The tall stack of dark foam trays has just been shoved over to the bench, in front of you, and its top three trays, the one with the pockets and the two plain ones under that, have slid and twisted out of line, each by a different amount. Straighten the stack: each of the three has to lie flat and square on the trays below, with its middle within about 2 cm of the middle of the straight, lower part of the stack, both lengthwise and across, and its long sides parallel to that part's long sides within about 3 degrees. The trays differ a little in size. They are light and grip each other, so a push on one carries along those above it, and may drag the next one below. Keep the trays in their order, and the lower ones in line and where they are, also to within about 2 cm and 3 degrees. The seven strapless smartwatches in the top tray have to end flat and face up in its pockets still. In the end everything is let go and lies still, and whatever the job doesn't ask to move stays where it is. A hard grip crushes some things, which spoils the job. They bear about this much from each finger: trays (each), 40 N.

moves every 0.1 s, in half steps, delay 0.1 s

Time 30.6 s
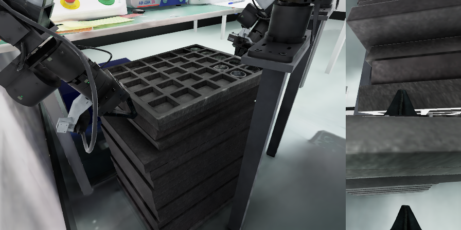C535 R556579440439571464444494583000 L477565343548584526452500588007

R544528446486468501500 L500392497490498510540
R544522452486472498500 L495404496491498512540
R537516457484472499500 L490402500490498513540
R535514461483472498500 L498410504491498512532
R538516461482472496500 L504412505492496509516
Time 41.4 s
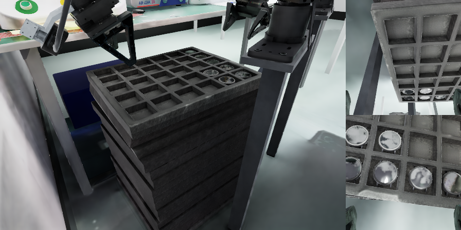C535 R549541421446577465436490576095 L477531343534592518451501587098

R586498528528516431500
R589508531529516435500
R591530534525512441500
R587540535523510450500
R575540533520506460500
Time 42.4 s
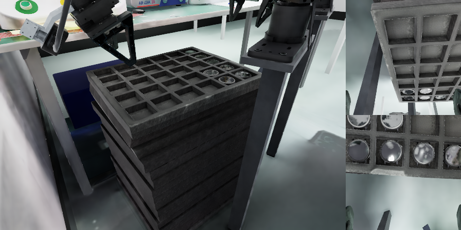C535 R555535423465591478441497581097 L477531343534592518451501587098

R533514510507500482500
R526512505505500486500
R520508503501500492500
R513506500501500494500
R507504500
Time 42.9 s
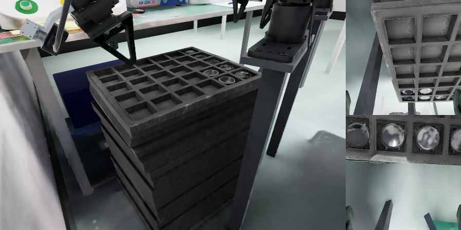C535 R558536424471594481441498581097 L477531343534592518451501587098

R504504499
hold
hold
hold
R497520502497498502495 L484510509497498500460
R494538505495498504495 L469522519497498500460
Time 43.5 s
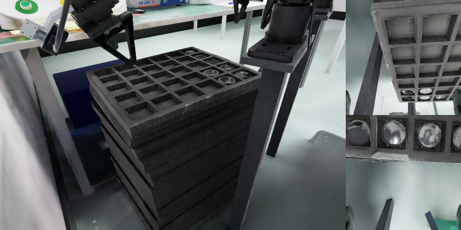C535 R559537424472594481441499581097 L477532343534592518451501587088

R490560507493496508491 L445534530495496504460
R488568507491494512491 L425538534493494508460
R475562504488494517491 L418536534493492510460
R466554501487492522491 L418540534493490510471
R457550500487492525491 L421544535494488509486
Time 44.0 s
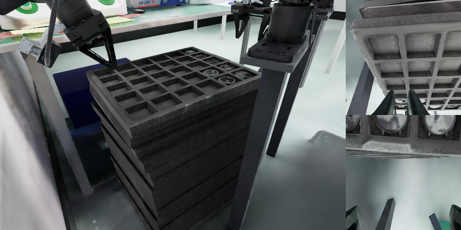C535 R561550426474594479441501581082 L468540349535592515452504587007

R460548500487490525491 L425544534493488508500
R463540498485490529491 L434552532495488506500
R466532498481488532491 L443560531496490505500
R468524497483488533491 L453564528498490504500
R466522495481488535491 L464574525498492501500
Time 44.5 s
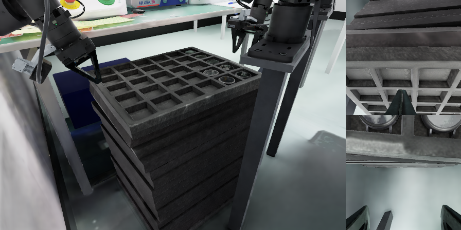C535 R558562428467590472439502579066 L457551355533593512449507586000

R466522495481486535491 L470576523500492500500
R469520496480486533491 L474572522501492502500
R471506495485488529491 L478550517502492503500
R466506491484488532491 L479538516504494502500
R464508489484488532491 L476530515507494502500
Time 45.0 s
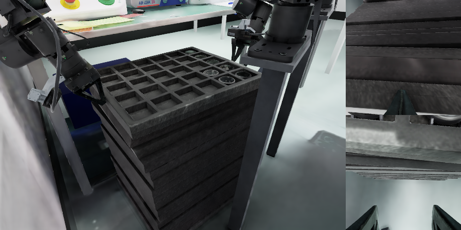C535 R557570428459583463436503577049 L456566358537592512447510584000

R470518493483490528491 L479532516507494500500
R475512494485490526491 L491530514508496497500
R474502492487490525491 L495524514506496495500
R481500492489492521491 L497516512506496495500
R483500490490492520491 L497510512506496495500
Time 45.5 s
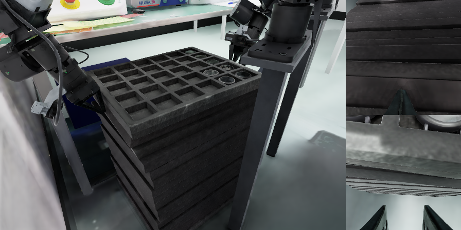C535 R552575428451575456434501575033 L454573360537592514447509584000

R486502491490494517491 L500510513506496495500
R487504492489494516491 L504510512507496492500
R488504494491494514491 L506510511507496492500
R492500496491496512491 L504504509505498494500
R499496496493496508492 L503496508505498496500
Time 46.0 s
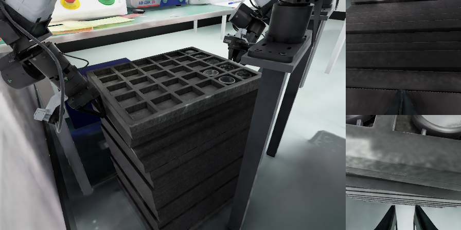C535 R550577427447570452433499574017 L453577360539591516446508584000

R502492496495496506493 L500492507
R503494498496496505495 L500492507
R503494498496496505495 L500492507
R503494498495496504495 L500492507
R504496499 L499492506
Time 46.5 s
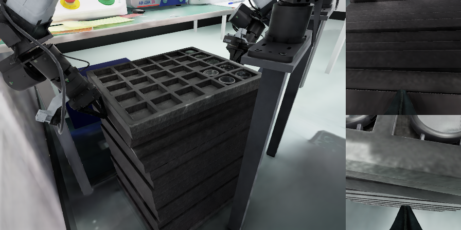C535 R549577427446568451432499573000 L454577361539590517446508584000

R506498498 L500492503
R506500498 L498494501
R505502496500500500506 L498496501
L497496500
L497498500
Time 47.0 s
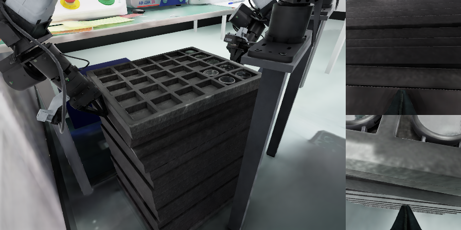C535 R549577427445566449431499572000 L454577361540590518445508583000

hold
hold
hold
R485500496 L508498504
R470498490 L516496508499500498500
R456488488500500507500 L538492517503500488500
